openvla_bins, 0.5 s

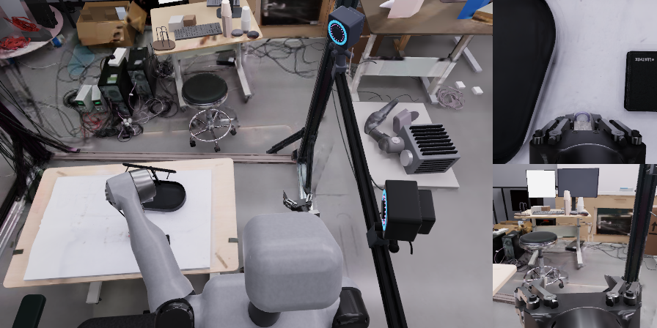R 210 111 1339, -22 -63 75, 97 -20 11, 88. L -464 265 1361, -1 57 82, 23 80 -55, 23. Camera 1307, 0 -56 -83

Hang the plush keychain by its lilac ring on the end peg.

128 128 128 128 128 128 255 135 98 101 129 96 76 37
